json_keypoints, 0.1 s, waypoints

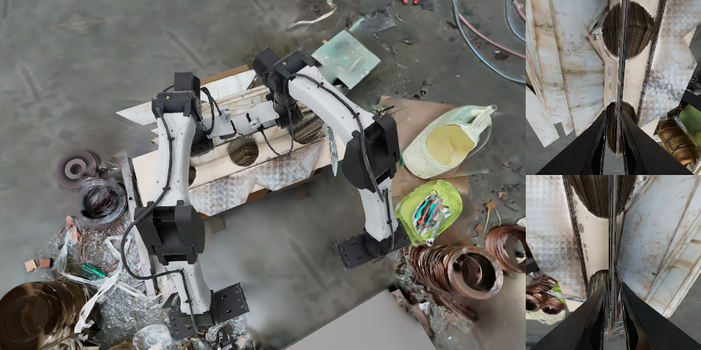R 411 -129 100, 0 -1 -100, 100 5 0, 22. L 417 110 116, 4 -1 -100, -100 -3 -4, 22. Camera 81 58 892, 25 -9 -96, -36 -93 0
{"right": {"points": [411.7, -128.2, 219.7, 390.5, -130.1, 99.7, 432.4, -128.0, 99.6]}, "left": {"points": [412.1, 110.9, 236.0, 396.7, 109.6, 115.2, 438.2, 110.9, 117.0]}}

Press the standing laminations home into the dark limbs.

{"right": {"points": [407.5, -128.1, 234.7, 388.5, -128.8, 114.3, 430.8, -128.4, 115.1]}, "left": {"points": [409.7, 109.9, 232.2, 389.3, 111.9, 112.2, 430.9, 111.9, 112.3]}}
